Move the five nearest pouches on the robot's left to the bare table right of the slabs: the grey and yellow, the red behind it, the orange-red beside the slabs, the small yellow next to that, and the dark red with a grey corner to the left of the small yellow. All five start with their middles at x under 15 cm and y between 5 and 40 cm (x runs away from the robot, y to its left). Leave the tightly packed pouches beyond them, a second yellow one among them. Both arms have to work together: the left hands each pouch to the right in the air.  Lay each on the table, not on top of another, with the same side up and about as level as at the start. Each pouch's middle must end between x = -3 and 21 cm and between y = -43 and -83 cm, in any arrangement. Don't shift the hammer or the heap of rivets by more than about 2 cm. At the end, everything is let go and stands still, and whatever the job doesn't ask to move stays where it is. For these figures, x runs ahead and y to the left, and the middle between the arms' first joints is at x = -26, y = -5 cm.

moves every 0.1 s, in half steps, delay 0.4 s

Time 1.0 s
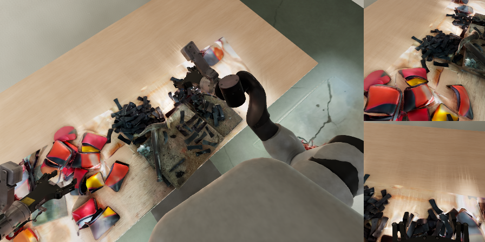C571 R501669356444560557570498571071e594658271 L406674257533577555590492457071e425612152

L470532405490516500500
L471534407494510501500
L485536435
L499538457
L511532481
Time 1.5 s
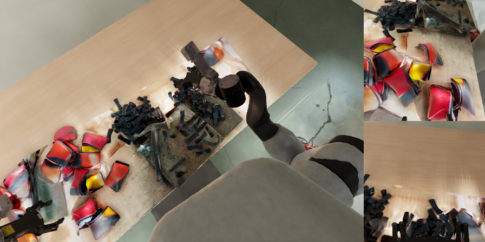C571 R501669356444560557570498571071e594658271 L399682230549580533571485432071e420603156

L515524493
L510512500
L504506498
hold
hold
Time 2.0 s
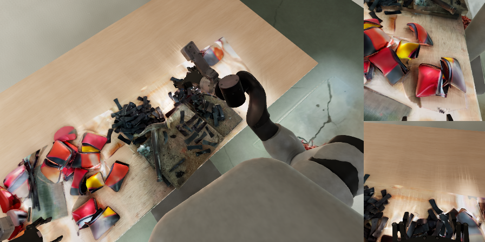C571 R501669356444560557570498571071e594658271 L398689221549581532571484431071e420600155

L515510513500504490500
L530518527501508478500
L535522540504506474500
L534524535503510472500
L532528531501508481500e463486575
L527532524499506492500e473488557
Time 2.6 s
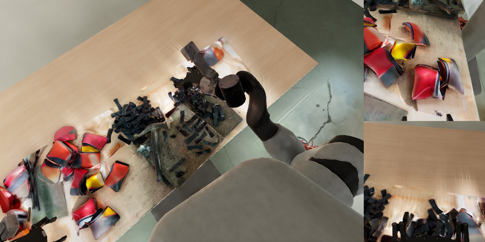C571 R501669356444560557570498571071e594658271 L402692223556577531567479429071e419602158

L518528516e485492534
L516520509
L515514506
L514510505
L507506500498500499460
